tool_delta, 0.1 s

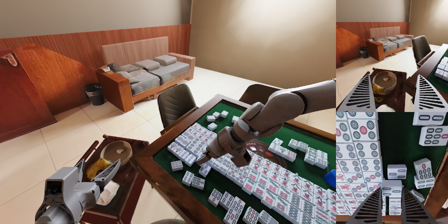R 161 547 387, -30 91 28, -67 0 -74, 50. L -244 442 293, -3 37 93, 100 2 2, 118. Base. Camera 583, 0 59 81, 100 0 0

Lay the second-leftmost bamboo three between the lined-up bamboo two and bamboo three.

R499504502499500500493 L500500500 B500500500
